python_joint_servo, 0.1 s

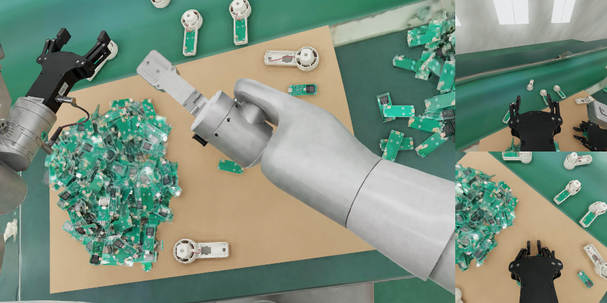R joints 32 25 -70 -94 46 49 -12, 386 51 26, 36 43 -83, 82 -58 5, 18. L joints 21 13 1 -119 -13 23 -2, 458 210 199, 95 -16 -29, -15 -99 3, 71. Camera 147 -198 701, 24 29 -93, 8 -96 -28
right.servo_j([0.556, 0.438, -1.225, -1.638, 0.804, 0.852, -0.212])
right.gripper.move(0.018)
left.servo_j([0.373, 0.230, 0.023, -2.076, -0.231, 0.401, -0.042])
left.gripper.move(0.071)

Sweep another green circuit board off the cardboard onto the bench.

right.servo_j([0.526, 0.426, -1.228, -1.613, 0.794, 0.818, -0.220])
right.gripper.move(0.017)
